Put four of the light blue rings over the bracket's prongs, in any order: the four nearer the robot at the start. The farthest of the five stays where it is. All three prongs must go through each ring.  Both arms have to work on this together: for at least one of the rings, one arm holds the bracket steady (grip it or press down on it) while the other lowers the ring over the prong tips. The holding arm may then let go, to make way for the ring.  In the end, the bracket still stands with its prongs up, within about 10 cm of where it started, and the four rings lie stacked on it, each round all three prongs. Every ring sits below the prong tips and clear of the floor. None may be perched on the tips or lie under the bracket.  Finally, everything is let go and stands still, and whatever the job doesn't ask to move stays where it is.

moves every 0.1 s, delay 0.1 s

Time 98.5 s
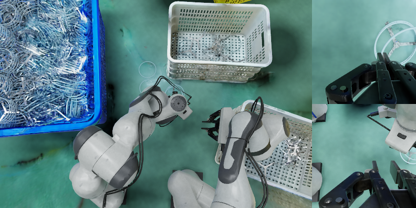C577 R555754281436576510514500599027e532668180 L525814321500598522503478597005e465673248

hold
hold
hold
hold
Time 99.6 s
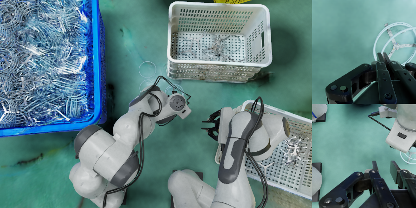C577 R555754281436576510514500599027e532668180 L524817321500598522503478598005e465674249

L499507504
L500504507
L501502511
L501501511
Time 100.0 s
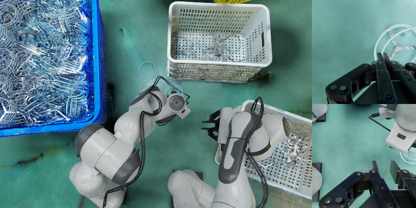C577 R555754281436576510514500599027e532668180 L524818322500598522503478598005e466675250

L501502511
L500503508499500500496
L500504505497500500496
L500506502495500500496
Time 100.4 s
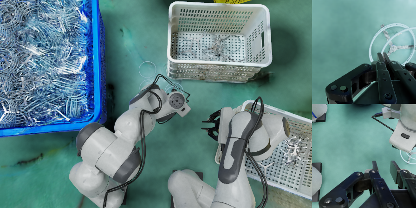C577 R555754281436576510514500599027e532668180 L524818325501597522503478597005e466675251

L500508499494500501496
L500511496492500501496
L501513494490499501496
L502515494489499501496
